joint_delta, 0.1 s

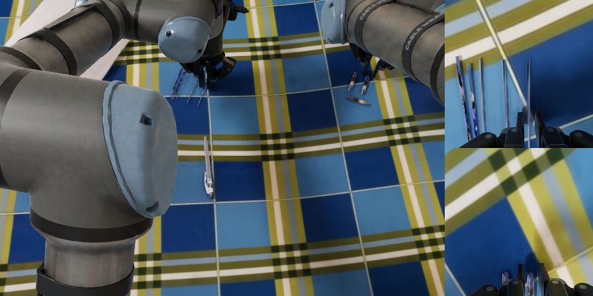R joints -86 -125 -89 -56 90 31, 675 -399 15, 0 0 -100, -47 -88 0, 18. L joints -106 -135 -74 -62 90 7, 679 -30 8, 0 0 -100, -40 -92 0, 15. Camera 2 -2 844, 51 -5 -86, -9 -100 1

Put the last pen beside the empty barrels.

R500503499499502500498 L499504500498503499499
